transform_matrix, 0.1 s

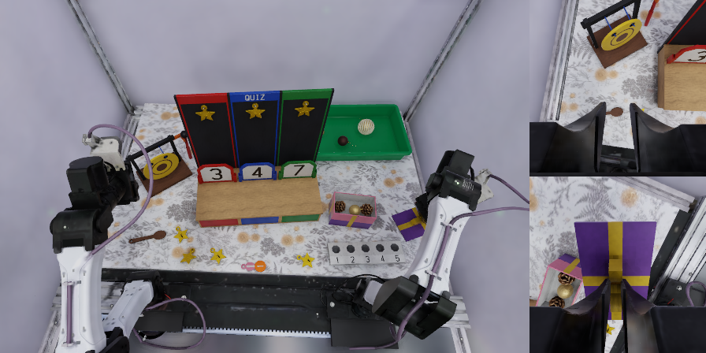R 201 -446 230, 18 -45 -87, -94 -35 -1, 13. L 226 338 304, 81 12 -58, 14 -99 -1, 28. Camera -148 -20 999, 51 1 -86, 4 -100 1
right matrix: 0.299 -0.937 0.181 0.201 -0.820 -0.349 -0.454 -0.446 0.489 -0.012 -0.872 0.230; gripper: 0.013
left matrix: 0.571 0.141 0.808 0.226 0.077 -0.990 0.119 0.338 0.817 -0.006 -0.577 0.304; gripper: 0.028

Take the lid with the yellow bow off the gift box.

right matrix: 0.055 -0.997 0.057 0.239 -0.906 -0.074 -0.417 -0.455 0.420 -0.029 -0.907 0.152; gripper: 0.000
left matrix: 0.571 0.141 0.809 0.226 0.077 -0.990 0.119 0.339 0.818 -0.006 -0.576 0.304
